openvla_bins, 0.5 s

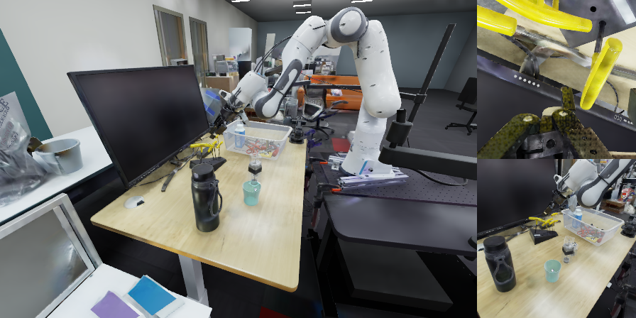R -130 -121 932, -63 69 37, 17 59 -79, 43. Camera 531, 0 -88 -47

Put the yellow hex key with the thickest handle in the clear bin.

110 150 131 114 135 135 125
